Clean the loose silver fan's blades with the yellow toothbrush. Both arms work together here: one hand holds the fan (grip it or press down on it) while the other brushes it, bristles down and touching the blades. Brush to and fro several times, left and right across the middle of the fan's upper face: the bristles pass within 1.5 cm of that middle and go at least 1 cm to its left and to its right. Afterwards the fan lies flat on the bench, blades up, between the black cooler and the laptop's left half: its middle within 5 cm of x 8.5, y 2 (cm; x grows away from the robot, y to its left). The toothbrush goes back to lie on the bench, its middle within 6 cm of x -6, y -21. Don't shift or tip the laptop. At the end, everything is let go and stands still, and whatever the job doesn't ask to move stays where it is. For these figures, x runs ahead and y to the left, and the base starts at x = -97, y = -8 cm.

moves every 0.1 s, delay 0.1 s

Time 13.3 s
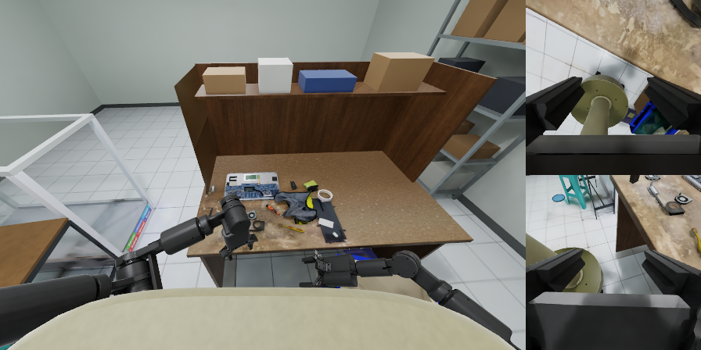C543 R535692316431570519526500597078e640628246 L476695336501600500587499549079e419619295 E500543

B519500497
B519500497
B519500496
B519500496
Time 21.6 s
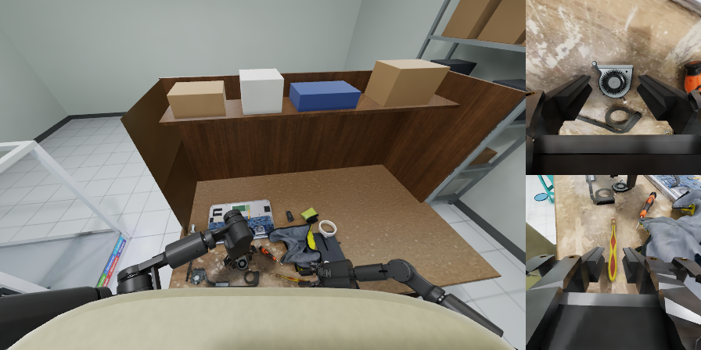C543 R540703309430570515520499598027e642629240 L479708326500600500589500545063e424624283 E500543

R499503499 L501502500
R500503499
R500503500 L500501500
R500503500 L500502500
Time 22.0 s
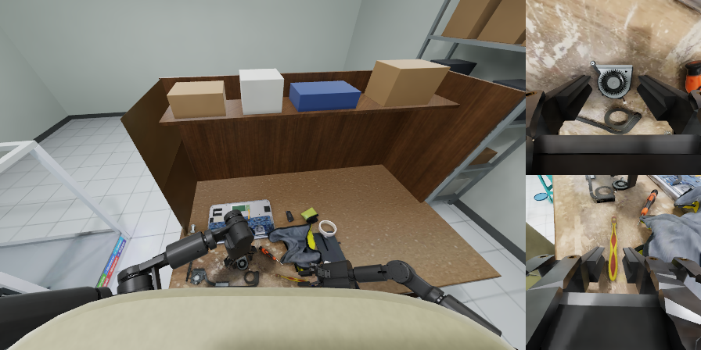C543 R540705308430570515520499598027e642629240 L479709326500600500589500545063e424624283 E500543

R500503500
R500503500 L500501500
R500503500 L500502500
R500502500
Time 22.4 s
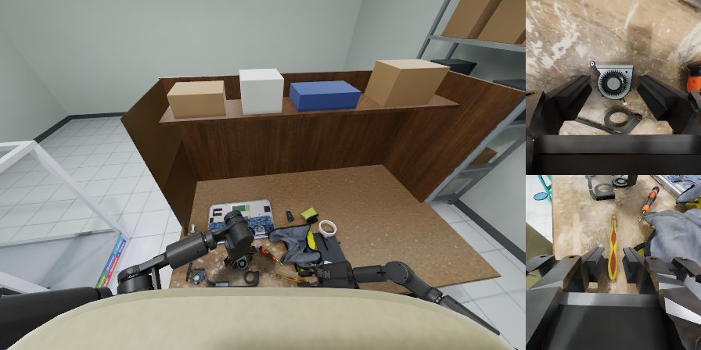C543 R540706308430570515520499598027e641630240 L479710326500600500589500545063e424624283 E500543

R500502500 L500501499
hold
hold
hold
